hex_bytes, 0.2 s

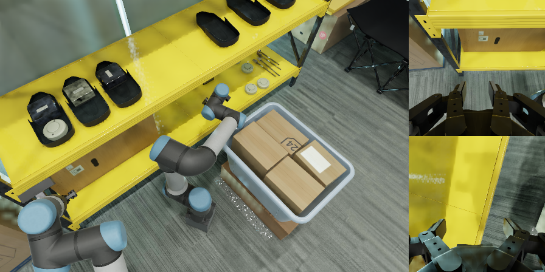R 42 1316 965, -17 96 21, 77 26 -58, 85. L -486 885 273, -31 87 39, 78 0 63, 35. Camera 1503, 0 86 52, 100 0 0

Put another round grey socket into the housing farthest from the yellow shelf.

A4D8049866278A08AE000800800800800800800959
